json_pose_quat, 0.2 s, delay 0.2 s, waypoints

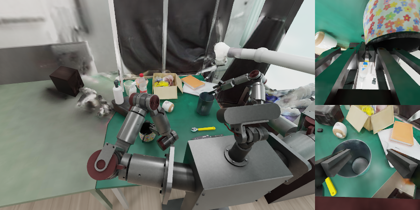R 686 -296 208, 49 51 -71, 72 -69 0, 81. L 465 236 108, 73 29 -61, -43 90 -10, 6. Camera -253 277 1004, 72 -9 -69, -13 -99 -1
{"right": {"position": [0.686, -0.296, 0.208], "rotation": [0.148, -0.851, -0.364, -0.349], "gripper": 0.081}, "left": {"position": [0.465, 0.236, 0.108], "rotation": [0.436, -0.221, 0.871, 0.055], "gripper": 0.006}}

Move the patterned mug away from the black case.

{"right": {"position": [0.684, -0.294, 0.206], "rotation": [0.148, -0.852, -0.363, -0.347]}, "left": {"position": [0.465, 0.234, 0.088], "rotation": [0.421, -0.213, 0.878, 0.085], "gripper": 0.000}}
